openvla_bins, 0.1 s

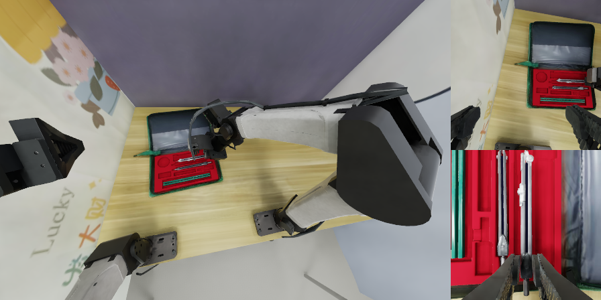R -76 18 516, -52 41 75, -21 -91 36, 11. L -269 5 178, -24 -16 96, 96 -20 20, 81. Camera 518, 9 -47 -88

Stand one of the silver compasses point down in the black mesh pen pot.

128 128 129 128 128 128 22 128 128 128 128 128 128 255
